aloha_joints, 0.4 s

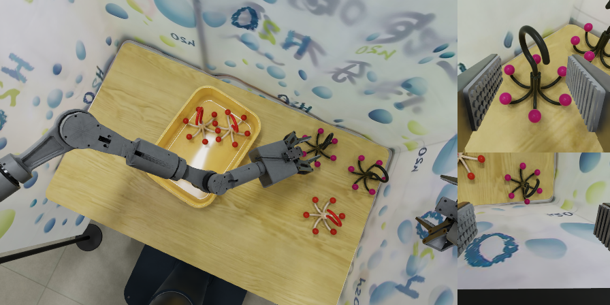R joints 37 106 37 98 -97 -70 35, 474 -384 394, 31 2 -95, 95 -3 30, 81. L joints 9 102 21 -60 -4 36 -116, 540 -177 154, 62 -58 -53, -69 -73 0, 50. Camera 316 -22 969, 15 6 -99, 39 -92 0
[0.157, 1.782, 0.368, -1.049, -0.069, 0.623, -2.016, 0.62, 0.642, 1.848, 0.652, 1.704, -1.689, -1.213, 0.615, 1.00]

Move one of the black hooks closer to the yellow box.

[0.168, 1.854, 0.399, -0.871, -0.091, 0.516, -2.026, 0.68, 0.642, 1.848, 0.652, 1.704, -1.689, -1.213, 0.615, 1.00]
